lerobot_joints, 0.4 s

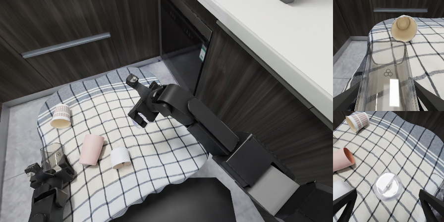R joints -21 3 44 -96 -21 13 64, 493 113 179, 36 60 -71, 87 -49 2, 98. L joints -26 -3 31 87 14 -8 4, 338 446 26, 84 41 -34, 44 -90 0, 62. Torso joints 160. Base. Camera 218 26 615, 50 -1 -87, -1 -100 0
{"right_j1.pos": -20.8, "right_j2.pos": 3.1, "right_j3.pos": 44.4, "right_j4.pos": -96.2, "right_j5.pos": -20.5, "right_j6.pos": 12.7, "right_j7.pos": 64.4, "right_grip.pos": 98, "left_j1.pos": -26.2, "left_j2.pos": -3.1, "left_j3.pos": 31.0, "left_j4.pos": 86.5, "left_j5.pos": 13.5, "left_j6.pos": -7.6, "left_j7.pos": 4.4, "left_grip.pos": 62, "t1.pos": 160.0, "forward.pos": 0.0, "left.pos": 0.0, "turn_left.pos": 0.0}

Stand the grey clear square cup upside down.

{"right_j1.pos": -20.8, "right_j2.pos": 3.1, "right_j3.pos": 44.4, "right_j4.pos": -96.2, "right_j5.pos": -20.5, "right_j6.pos": 12.7, "right_j7.pos": 64.4, "right_grip.pos": 100, "left_j1.pos": -26.2, "left_j2.pos": -3.1, "left_j3.pos": 31.0, "left_j4.pos": 86.5, "left_j5.pos": 13.5, "left_j6.pos": -7.6, "left_j7.pos": 4.4, "left_grip.pos": 55, "t1.pos": 160.0, "forward.pos": 0.0, "left.pos": 0.0, "turn_left.pos": 0.0}
